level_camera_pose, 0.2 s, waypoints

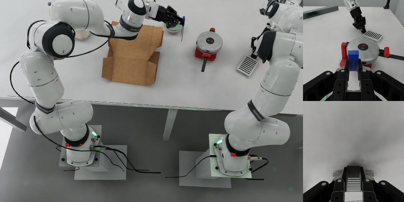R 615 1109 792, -32 84 -43, 81 0 -59, 24. L 166 919 865, 91 42 1, 1 0 -100, 18. Camera 1129, 1 91 41, 100 -1 0
R654777448468584457581500441024 L541730466591542501501500400018

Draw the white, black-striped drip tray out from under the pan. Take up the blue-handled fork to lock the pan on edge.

R653777447468584457580500441004 L541730466591542501500500400000
